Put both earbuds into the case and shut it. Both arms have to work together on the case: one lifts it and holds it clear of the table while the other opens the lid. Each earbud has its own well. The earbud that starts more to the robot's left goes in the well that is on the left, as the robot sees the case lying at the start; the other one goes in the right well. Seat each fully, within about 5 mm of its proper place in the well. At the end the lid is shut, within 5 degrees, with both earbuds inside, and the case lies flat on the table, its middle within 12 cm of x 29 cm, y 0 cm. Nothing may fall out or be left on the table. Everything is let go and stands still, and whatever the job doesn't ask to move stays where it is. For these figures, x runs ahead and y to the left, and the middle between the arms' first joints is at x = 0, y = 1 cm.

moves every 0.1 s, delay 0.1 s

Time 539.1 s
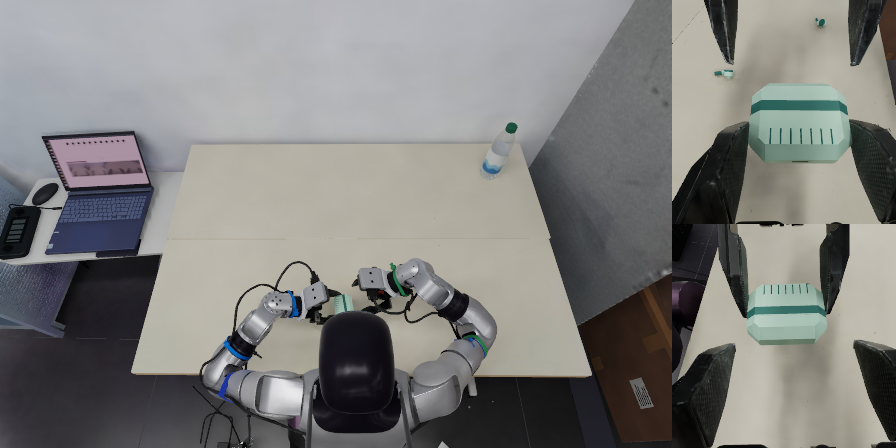C559 R507724331427567489486501599066e572705309 L500729329589543514516499401053e433719288

L495495506
L496496506
L496496506
L496496506
L497496504
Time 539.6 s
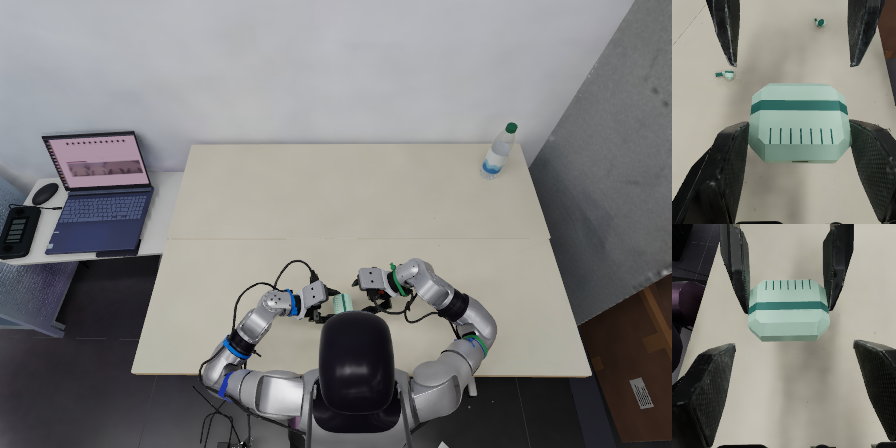C559 R507724331427567489486501599066e572705309 L500729330589543515517500401053e433718288

L498498503
L499499501
hold
hold
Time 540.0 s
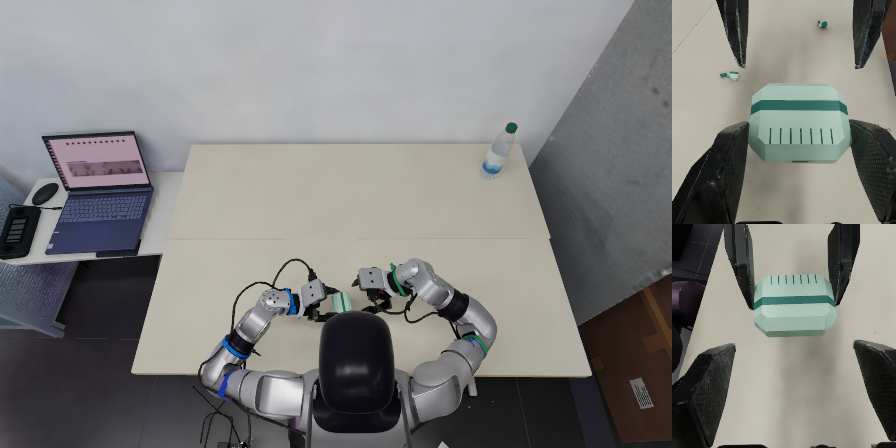C559 R507724331427567489486501599066e572706309 L499728331589543516517500402053e432718288

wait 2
R497502500500499501500
R493503500
R488504500
R488505500501499501500
R491505501
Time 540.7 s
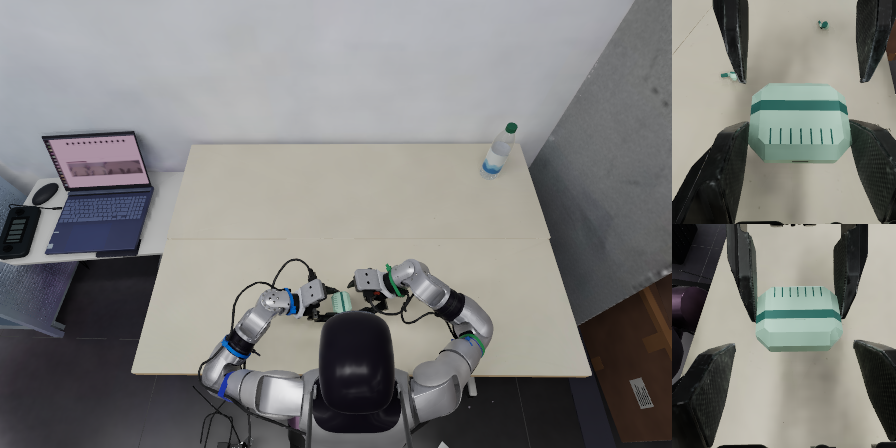C559 R503725330426566486483501599066e570707310 L499728331589543516517500402053e432718288

R494505501
R494504501
R496502501501501499476
R498501501500501499476
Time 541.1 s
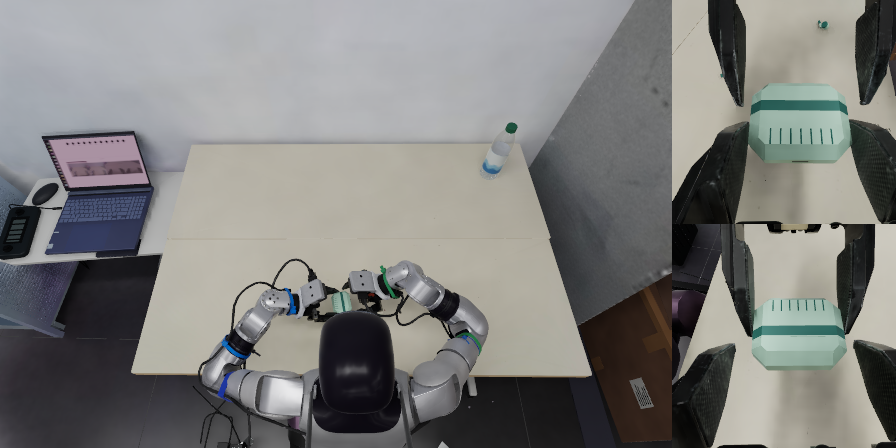C559 R500726330426566487483501599055e569708311 L499728330589543515517500401053e432718288

R500501501500500499487
R500501500500500500490
R500501500500500500490
R500501500500500500490
